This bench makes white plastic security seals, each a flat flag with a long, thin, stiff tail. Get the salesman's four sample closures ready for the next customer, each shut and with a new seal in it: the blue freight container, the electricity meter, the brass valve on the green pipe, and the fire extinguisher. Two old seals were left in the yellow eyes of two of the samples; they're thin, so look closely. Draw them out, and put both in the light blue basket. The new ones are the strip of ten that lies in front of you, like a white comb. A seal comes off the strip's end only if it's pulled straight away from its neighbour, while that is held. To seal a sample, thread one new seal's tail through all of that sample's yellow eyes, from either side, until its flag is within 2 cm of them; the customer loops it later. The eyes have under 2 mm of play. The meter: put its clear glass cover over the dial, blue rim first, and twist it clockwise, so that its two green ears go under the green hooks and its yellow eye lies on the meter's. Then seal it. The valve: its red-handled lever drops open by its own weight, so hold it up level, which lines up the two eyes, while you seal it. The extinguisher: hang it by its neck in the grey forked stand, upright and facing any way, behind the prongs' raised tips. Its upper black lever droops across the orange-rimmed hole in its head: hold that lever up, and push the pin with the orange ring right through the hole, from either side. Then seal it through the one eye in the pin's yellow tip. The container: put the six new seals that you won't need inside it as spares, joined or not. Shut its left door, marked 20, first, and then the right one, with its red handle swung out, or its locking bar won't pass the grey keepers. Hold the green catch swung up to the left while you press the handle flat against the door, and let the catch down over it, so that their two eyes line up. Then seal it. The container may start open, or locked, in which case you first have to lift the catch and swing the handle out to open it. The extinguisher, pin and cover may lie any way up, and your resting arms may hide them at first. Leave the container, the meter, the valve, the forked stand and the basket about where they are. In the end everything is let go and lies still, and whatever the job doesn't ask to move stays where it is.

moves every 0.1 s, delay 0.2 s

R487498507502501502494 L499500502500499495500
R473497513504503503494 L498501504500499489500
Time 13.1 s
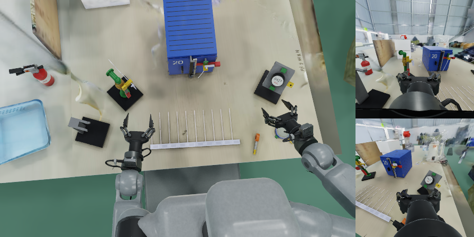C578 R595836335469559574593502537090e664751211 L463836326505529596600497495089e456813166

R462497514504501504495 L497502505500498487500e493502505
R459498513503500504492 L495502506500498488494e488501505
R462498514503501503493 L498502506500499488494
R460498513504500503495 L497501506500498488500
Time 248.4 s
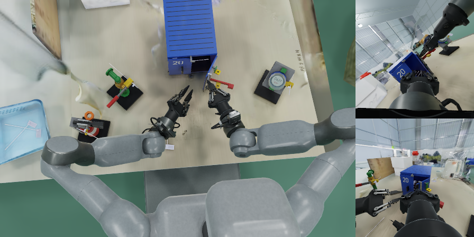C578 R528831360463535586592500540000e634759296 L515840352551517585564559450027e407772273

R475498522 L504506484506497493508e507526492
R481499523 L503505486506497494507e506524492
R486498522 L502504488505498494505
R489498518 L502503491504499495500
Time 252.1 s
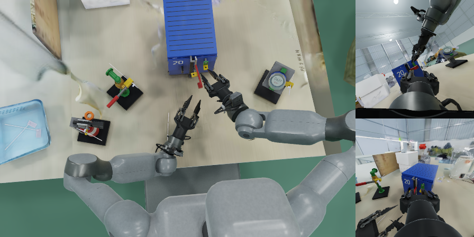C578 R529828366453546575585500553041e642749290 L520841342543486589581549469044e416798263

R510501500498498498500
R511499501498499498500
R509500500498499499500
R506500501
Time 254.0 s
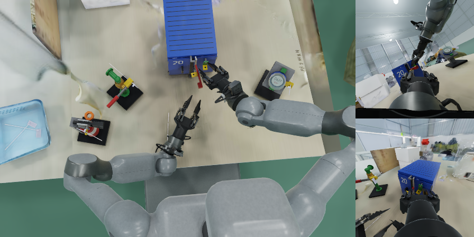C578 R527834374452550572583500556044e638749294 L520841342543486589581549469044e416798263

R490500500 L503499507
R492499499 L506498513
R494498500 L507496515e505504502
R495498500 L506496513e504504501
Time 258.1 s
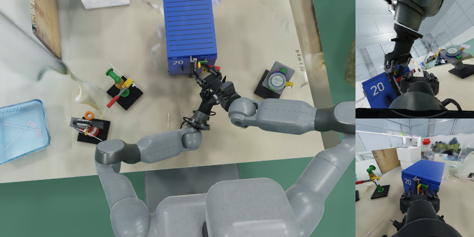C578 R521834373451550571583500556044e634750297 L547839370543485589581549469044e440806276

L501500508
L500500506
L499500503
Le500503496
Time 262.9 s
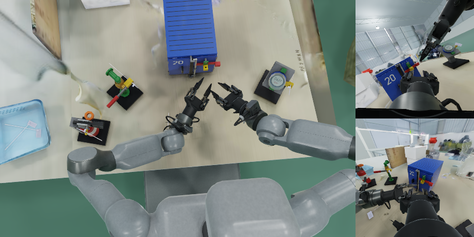C578 R538830349444553563574499567044e655745272 L529839361549508587575546453044e416795266

R488512474498490498500 L469485507492502501500
R486513475499490498500 L473487506492501502500
R483516473498489498500 L475490504491501502500
R483515474498489498500 L477491503492501502500
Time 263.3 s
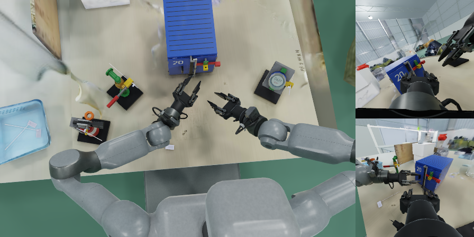C578 R534834339437556554565499576044e655745271 L518835363551520584573541446044e407786262

R483515477498489497500 L480493503493500500500e487490487
R481517476498489497500 L483496500494500497500e490495486
R481516477498489498500 L484498499495500497500
R480517476498488498500 L491500499497500499500
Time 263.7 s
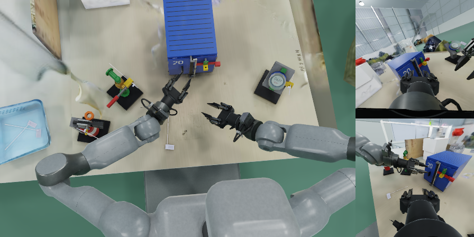C578 R526840329432560542552499585044e653745276 L509833364551529581573535441044e401780258

R479518476498488497500
R479518476498488497500 L504499499
R479517475498488498496 L503499499
R479518475498488498500 L503499499
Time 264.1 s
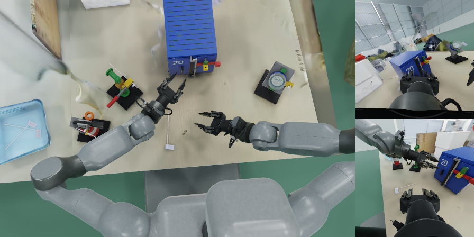C578 R518847319428563528537501593044e647746283 L506833364551531581574533441044e399778256

R479518476498488498500 L503499499
R478518476499488497500 L503499499
R479518476499488497500 L503499499
R479516476498488498500 L503499499
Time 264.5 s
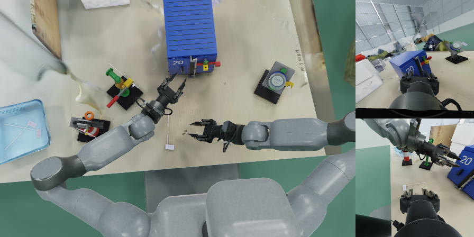C578 R511855310427567515522502598041e640748292 L506833364551531581574533441044e399778256

R487510486499493499500 L502500499
R489507489499494499500
R489507489499494499500
R489507490500494499500
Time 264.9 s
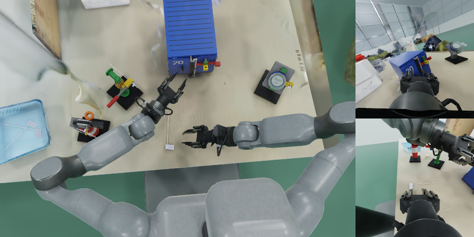C578 R505860302427569504510505599041e632750298 L506833364551531580574533441044e399778256

R491506491500495499500
R492504493500496500500
R493503495
R494503496500498500500
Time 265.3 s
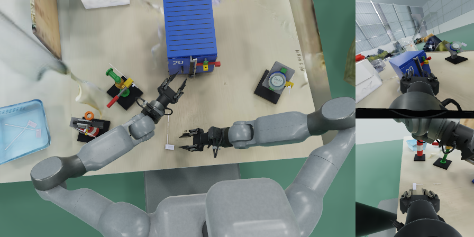C578 R502863299428570499503505600041e628751301 L506833364551531580574533441044e399778256

R494502495500497499500
R494502496500497499500
R495501497e497504502
R497501499e500504500
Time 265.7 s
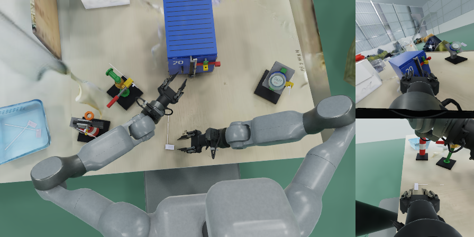C578 R500864296429570496500506600041e626752303 L506833363551531580574533441044e399778256

hold
hold
R499498502
R499498502
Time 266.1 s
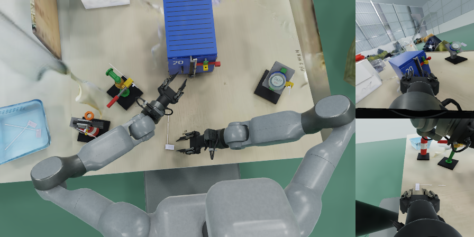C578 R499864296429570496500506600041e624754304 L506833363551530580574533441044e399778256

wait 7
R492509498500502500500
R485519497500505500500
R484520493499503500500
R486515493
R488511497
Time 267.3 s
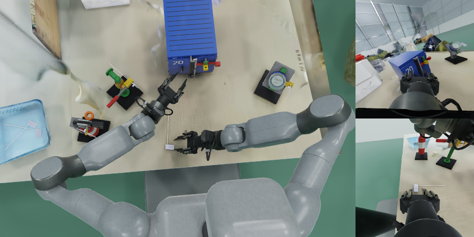C578 R495869296429571499504505600041e621757305 L506833363551531580574533441044e399778256

R488511498
R492507498499500500460
R497503499499500501460
R499501499499501501470
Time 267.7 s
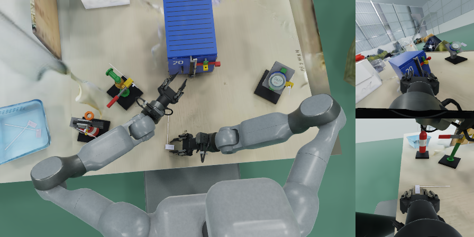C578 R492873295429570499504505600030e617761306 L506833363551531580574533441044e399778256

R501501499500501500482
R500501499500500499482
R500501499499500500482
R503483499
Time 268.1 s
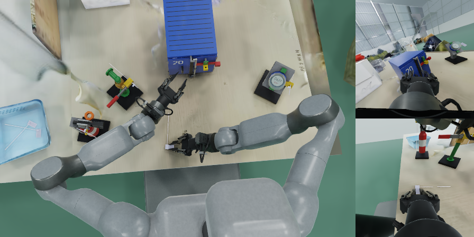C578 R491873295429570500505505600019e618761306 L506833363551531580574533441044e399778256

R505466500
R502472501
R500488503
R501500500
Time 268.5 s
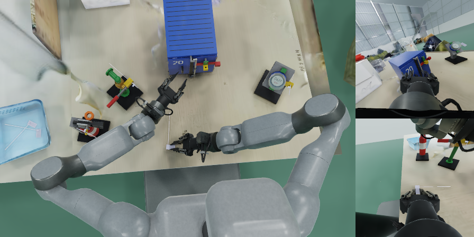C578 R492864295428570499505506600019e620758306 L506833363551531580574533441044e399778256

hold
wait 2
R510486505502506504490
R519471511505512508490
R526465512505515510490
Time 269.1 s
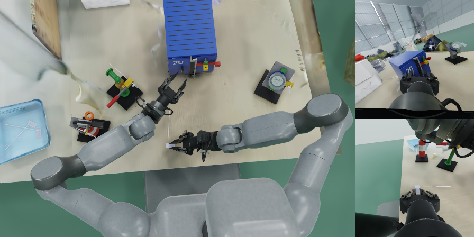C578 R494860297426567505510503599019e626756302 L506833363551531580574533441044e399778256

R526464513504515510490
R526466514504515510490
R524466515504515510490
R522471514501515510490
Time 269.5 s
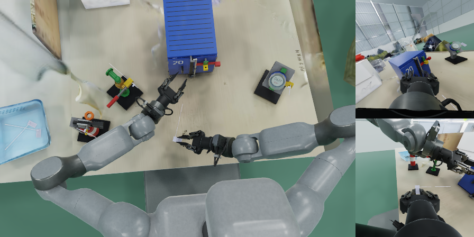C578 R502847303420556523527499596019e638755292 L506833363551531580574533441044e399778256

R518474514499515510490
R515478515498514510490
R511479514496513510490
R509482516495513510490
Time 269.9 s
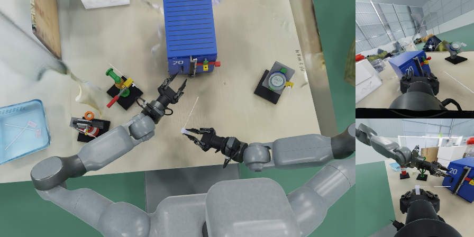C578 R509836309419544540546504589019e648755282 L506833363551531580574533441044e399778256

R506482516494513510490
R504486516493512510490
R502486516492511510490
R500489517491511510490
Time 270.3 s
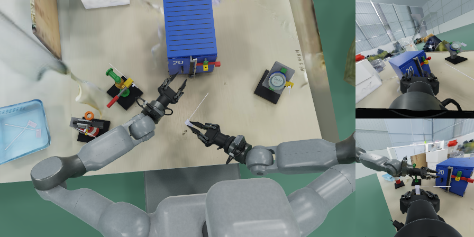C578 R511828315422536551560519578019e650756278 L506833363551531580574533441044e399778256

R498488517491512511490
R497489516491511511490
R496490515490510511490
R495489517490509512490
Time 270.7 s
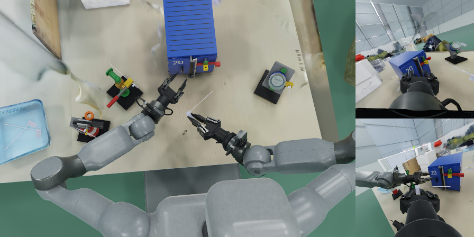C578 R512824323427532560568541561019e649759279 L506833363551531580574533441044e399778256

R495488517490509512490
R497488518491510512490e498514498
R496486518491509512490e499516496
R498487518490509513490
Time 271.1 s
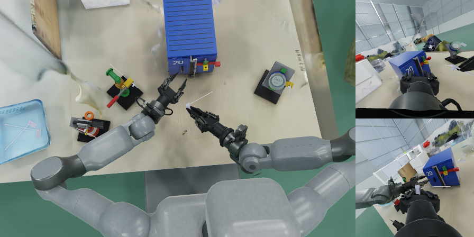C578 R511819330430529565567558546019e648761280 L506833363551531580574533441044e399778256

R499485519491509513490
R498484519491508513490
R498482519492508514490e500516494
R499480521493507515490e502518490
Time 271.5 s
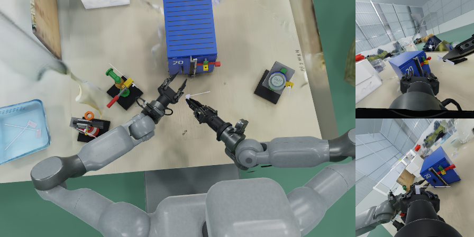C578 R510814337433526570559575528019e648766279 L506833363551531580574533441044e399778256

R501481520492507516490
R506480524492507515490
R507479524493506515490
R513480528495506516490e506512485
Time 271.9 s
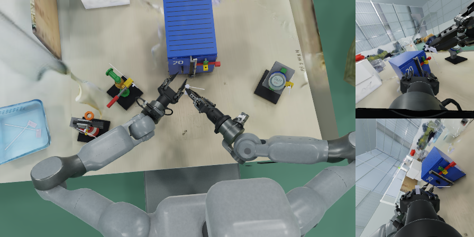C578 R510806345435520573543589513019e648771276 L506833363551531580574533441044e399778256

R516482530495506516490e507512483
R514493520496504509490
R516494519498503507490
R519492523498502510490
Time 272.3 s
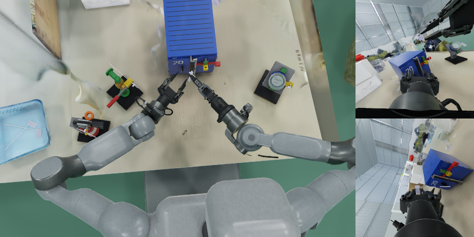C578 R514799354437513576525597505019e650773272 L506833363551531580574533441044e399778256

R524491528498503510490
R516497518499503505490
R513497514499502504490e502507491
R511497512499501505490e502508491
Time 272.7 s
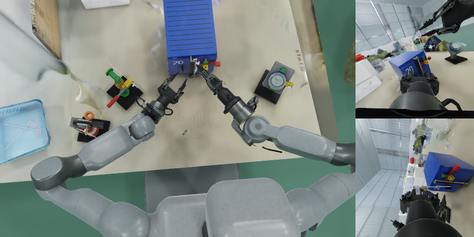C578 R521796362437507578514599502019e652773268 L506833363551531580574533441044e399778256

R514497515499502505490
R511499512499502504490
R510498510499501503490
R507499507499501502490
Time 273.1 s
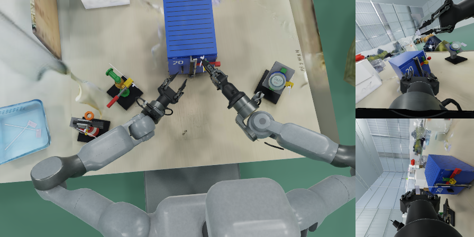C578 R524794367438504578507600501019e653775266 L506833363551531580574533441044e399778256

R508498508500501502490e500508494
R506498507500501502490e499510493
R507501507499501502490
R505500505499501503490
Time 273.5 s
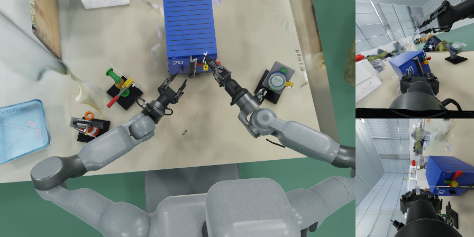C578 R527793369438502579504600500019e653776264 L506833363551531580574533441044e399778256

R504500504
R502501502
hold
hold
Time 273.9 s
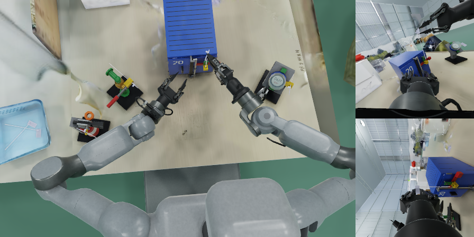C578 R528793370439502579502600499019e653777264 L506833363551531580574533441044e399778256

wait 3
R500501502500500500504
R500502504
R500504503
R499505501
R499504499e499507496
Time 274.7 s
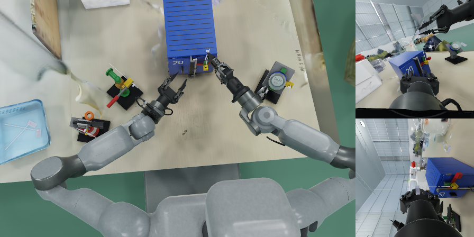C578 R529794372439501579501600499019e653778264 L506833363551531580574533441044e399778256

R499503498e499507496
hold
hold
hold
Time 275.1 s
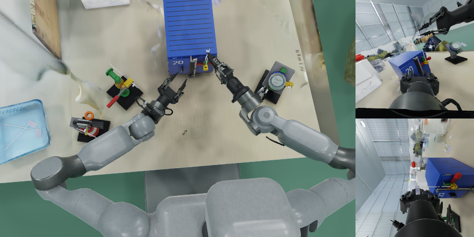C578 R529795372439501579501600499019e652779263 L506833363551531580574533441044e399778256

hold
R499501500
R499502500
R500503500
R500503500
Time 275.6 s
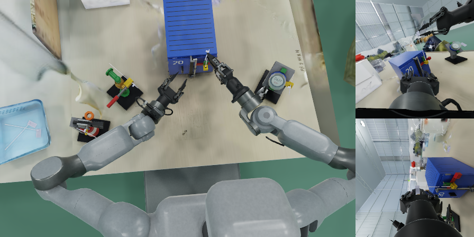C578 R528795371439502579501600499019e652780263 L506833363551531580574533441044e399778256

R500504500
R500504500e498509495
R500504500e498510494
R501503501
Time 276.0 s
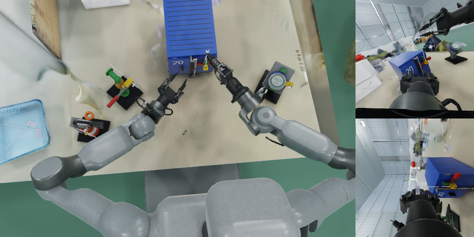C578 R528796371439501579502600499019e652781263 L506833363551531580574533441044e399778256

R501503500
R501503500
R501503500
R501504501
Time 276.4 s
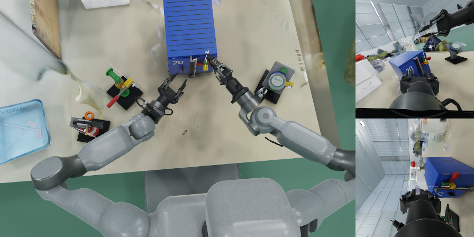C578 R528797371439501579501600499019e651783261 L506833363551531580574533441044e399778256

R500503501e498507496
R500502500e498507496
hold
hold
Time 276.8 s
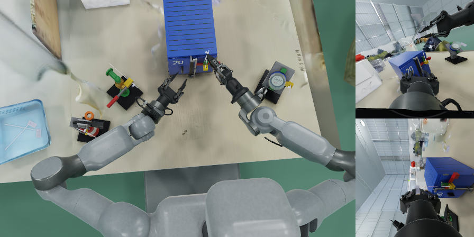C578 R528798372439501579501600499019e651784261 L506833363551531580574533441044e399778256

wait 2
R500502500
R500503500
R500504501
R500505500
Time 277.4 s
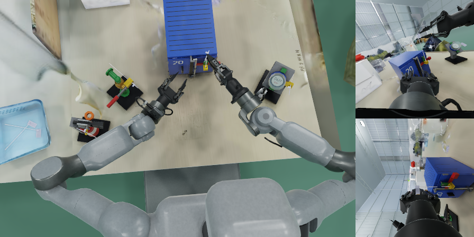C578 R528798371439501579501600499019e651785260 L506833363551531580574533441044e399778256

R500506500
R500506500
R500504500
R500502500e499505496
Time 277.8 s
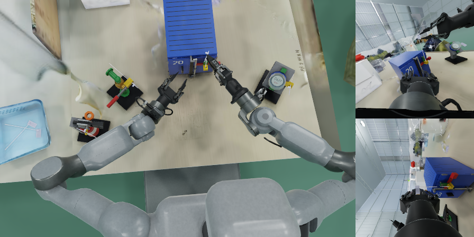C578 R528799372439501579501600499019e651785260 L506833363551531580574533441044e399778256

R500502500e499505496
R501502500
R500502500
R500502500
